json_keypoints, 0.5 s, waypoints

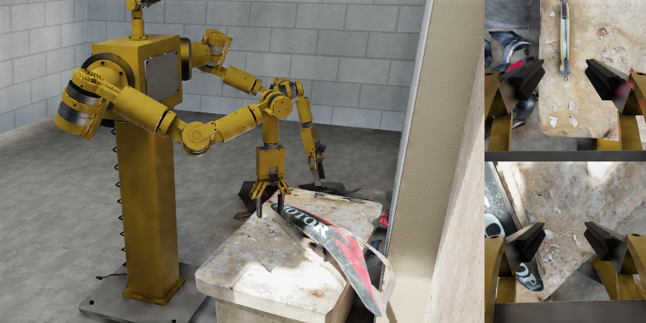R 478 -148 125, 1 1 -100, -82 -57 -1, 58. L 542 313 74, 26 0 -96, -1 -100 0, 59. Camera 941 -1677 886, -32 88 -34, 94 34 0
{"right": {"points": [477.2, -149.7, 245.3, 510.3, -126.2, 125.7, 445.9, -170.7, 124.8]}, "left": {"points": [511.0, 312.9, 190.1, 542.2, 273.1, 74.3, 542.7, 352.1, 74.3]}}

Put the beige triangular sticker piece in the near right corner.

{"right": {"points": [520.6, -278.1, 153.2, 557.0, -261.8, 33.2, 483.8, -294.1, 33.3]}, "left": {"points": [511.1, 312.9, 189.8, 542.2, 272.7, 74.0, 542.8, 352.7, 74.0]}}
